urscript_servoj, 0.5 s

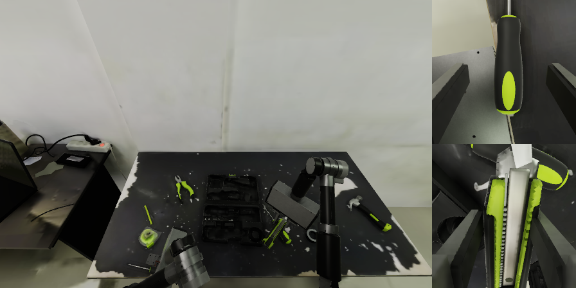R joints 115 -101 -84 -99 -8 130 37, 439 -241 91, -12 10 -99, -66 -75 0, 27. L joints -87 -101 164 -112 22 138 -140, 302 166 76, 6 34 -94, 98 -19 0, 47. Torso joints 568. Base. Camera 143 -1 774, 73 -1 -69, 0 -100 1
servoj([2.0084, -1.7610, -1.4743, -1.7212, -0.1395, 2.2634, 0.6493]) # right
rq_move(170) # right
servoj([-1.5172, -1.7560, 2.8655, -1.9605, 0.3817, 2.4167, -2.4476]) # left
rq_move(108) # left
set_torso([0.568])
set_base([0.000, 0.000, 0.0000])

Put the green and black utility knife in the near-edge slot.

servoj([1.9277, -2.0158, -1.5687, -1.6842, -0.2713, 2.0389, 1.4641]) # right
rq_move(215) # right
set_base([0.000, 0.000, -0.0001])
